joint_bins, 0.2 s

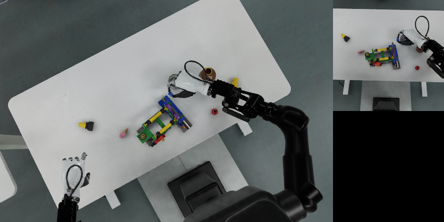R joints 62 -25 12 63 -74 -6 8, 514 -65 149, -11 91 -39, 95 21 23, 18, tips -66 136 178, -68 171 195, -65 125 143, -84 131 131, -103 137 120. L joints -118 84 40 -95 84 -8 -15, 417 345 254, 4 -38 -93, 92 -35 18, 62, tips 37 100 195, 39 192 208, 45 124 155, 66 127 146, 87 134 139. Camera 343 54 1395, 9 -5 -99, -48 -88 0

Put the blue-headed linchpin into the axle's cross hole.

131 141 135 98 154 162 142 0 128 128 128 128 128 128 128 128 128 128 128 128 128 128 128 128 128 128 128 128 128 128 182 128 128 128 128 128 128 128 128 128 128 128 128 128 128 128
